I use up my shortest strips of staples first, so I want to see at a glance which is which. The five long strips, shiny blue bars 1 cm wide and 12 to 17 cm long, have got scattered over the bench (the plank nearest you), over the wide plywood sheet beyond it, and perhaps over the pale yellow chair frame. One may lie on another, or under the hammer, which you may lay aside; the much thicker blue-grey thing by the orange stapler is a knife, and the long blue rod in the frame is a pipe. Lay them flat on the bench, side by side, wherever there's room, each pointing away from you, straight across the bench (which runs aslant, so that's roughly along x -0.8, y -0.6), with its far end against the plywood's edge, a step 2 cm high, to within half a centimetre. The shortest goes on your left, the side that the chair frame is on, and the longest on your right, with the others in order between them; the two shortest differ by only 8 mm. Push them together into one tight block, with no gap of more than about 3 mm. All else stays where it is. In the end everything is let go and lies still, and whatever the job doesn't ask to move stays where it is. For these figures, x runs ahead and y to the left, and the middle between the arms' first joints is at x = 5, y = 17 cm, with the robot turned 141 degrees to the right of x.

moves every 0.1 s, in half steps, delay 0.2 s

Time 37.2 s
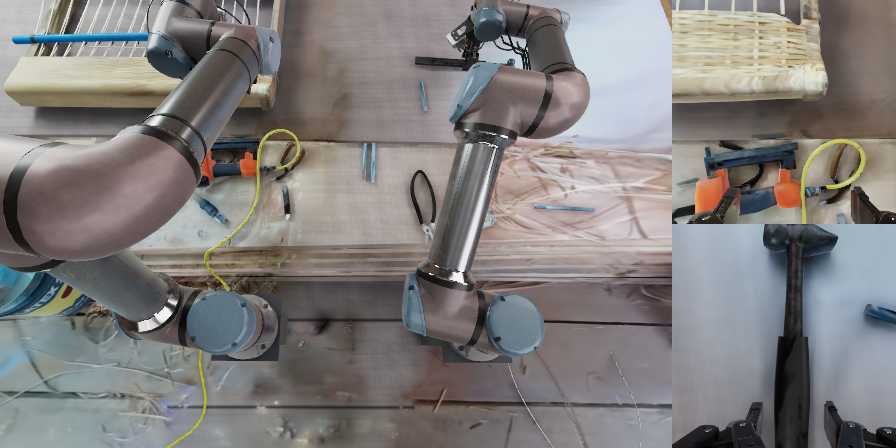C571 R603747476505600500488501401053 L427694403500600502600500496087

R500488500
R500476500
R500444500500498500500
R500410500500494500500
R501376476498464500500
R504354452498434500500
R507370404496404500479
R509394362494384500479
R512432330494372500479
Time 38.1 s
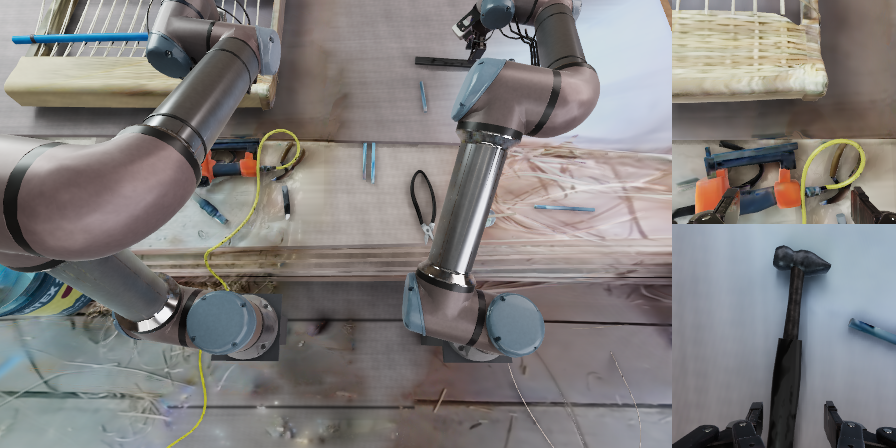C571 R603735473505600500501500400053 L427694403500600502600500496087

R513462308494366500490
R513490304494368500490
R511506304496372500500
R510518322496386500500
R510524338496398500500
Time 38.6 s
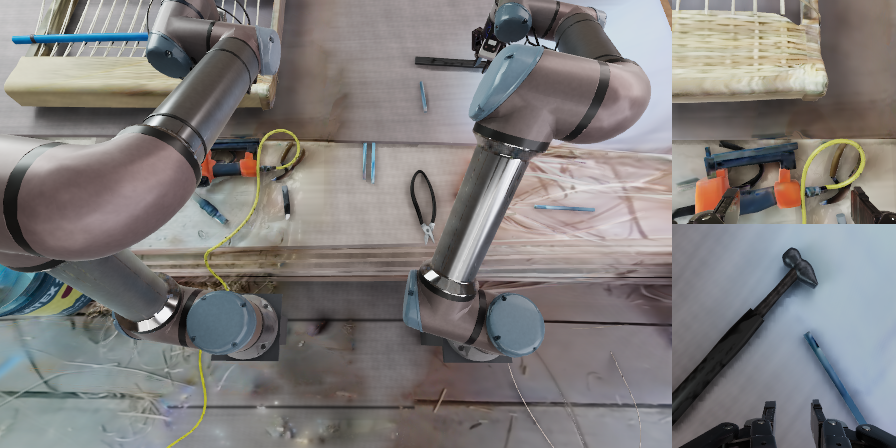C571 R605725449505600499562497421031 L427694403500600502600500496087

R506524364498428500500
R506524384498454500500
R504518414500474500500
R503514436500488500500
R502508460500494500500
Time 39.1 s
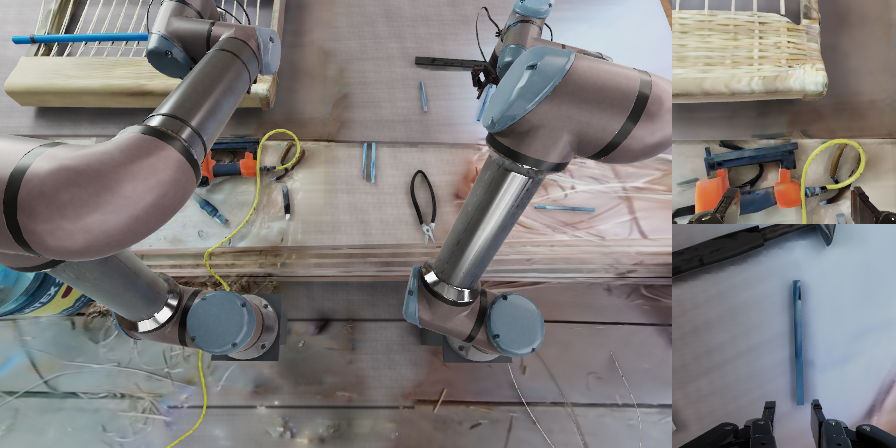C571 R607729426505600499591495458031 L427694403500600502600500496087

R501502478
R500500490
R500496496
R500496498
R500496500
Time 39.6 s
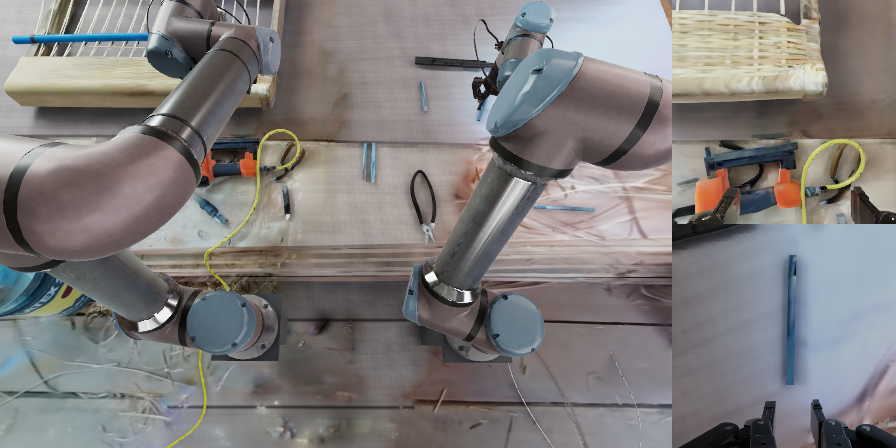C571 R607731419505600499592495461031 L427694403500600502600500496087

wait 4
R504504510
R509510520
R522524549
R533538574
R541550596
R547560608
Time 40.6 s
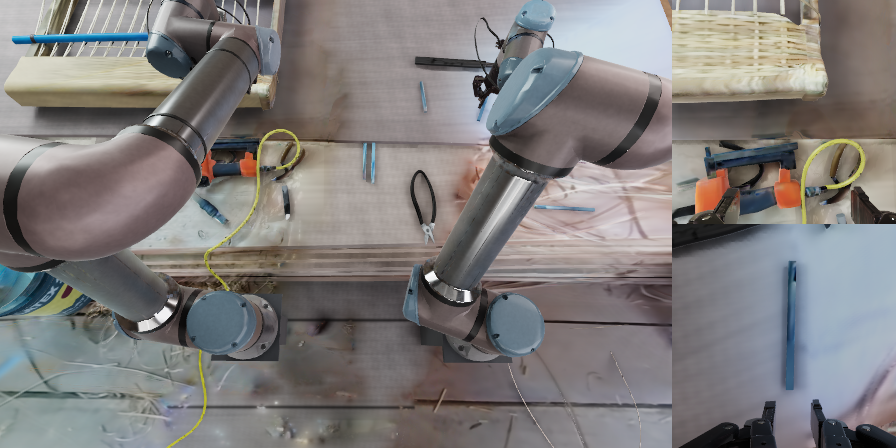C571 R608731422505600500592495462031 L427694403500600502600500496087

R543566600
R538568586
R527560559
R518552537
R509538520
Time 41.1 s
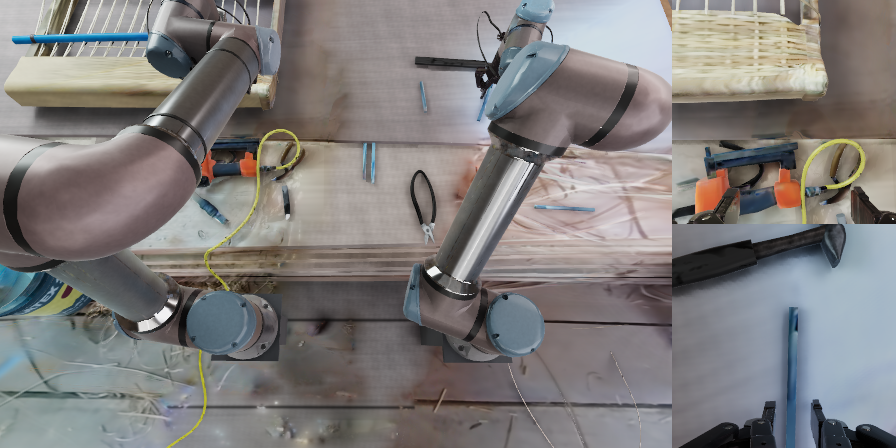C571 R614739436505600500592495462031 L427694403500600502600500496087

R506526510
R502516504
R502510502
R502506502
R500504500
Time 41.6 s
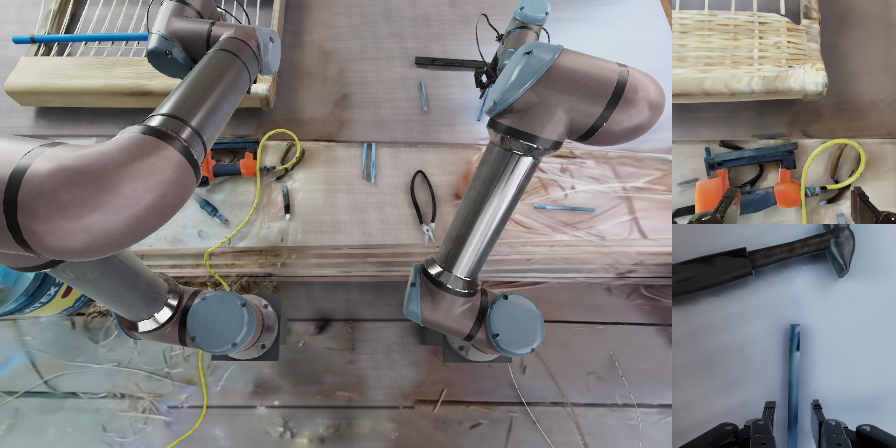C571 R616744440505600500592495462031 L427694403500600502600500496087

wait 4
R500506500
R502514500
R502518500
R502520498
R502518498
